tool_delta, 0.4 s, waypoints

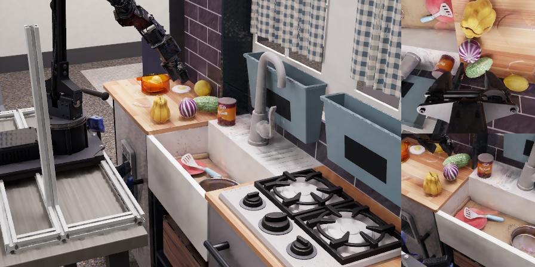R -54 450 1360, 52 86 1, -38 22 90, 53. Camera 697, 0 41 91, 100 0 0

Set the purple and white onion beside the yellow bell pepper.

R501500498500501501501
